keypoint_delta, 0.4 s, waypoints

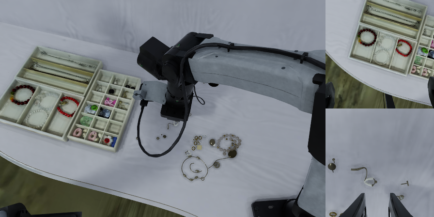R 50 556 263, 0 100 2, 21 -2 98, 24. L -350 307 243, -4 90 44, 100 0 8, 98. Camera 608, 3 90 44, 100 -3 0

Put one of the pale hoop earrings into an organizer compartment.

R499508497504499492502502493
